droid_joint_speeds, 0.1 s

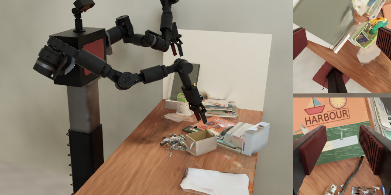R joints -24 94 76 -45 25 76 -11, 621 74 92, 31 26 -91, 76 -64 8, 44. L joints -15 103 -132 -113 108 141 37, 376 463 342, 29 2 -96, 63 -76 17, 86. Camera 938 -1676 860, -32 88 -34, 94 34 0

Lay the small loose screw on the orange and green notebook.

[0.02, 0.00, 0.01, 0.01, 0.00, 0.01, -0.01, 0.47, 0.00, 0.00, 0.00, 0.00, 0.00, 0.00, 0.00, 0.00]
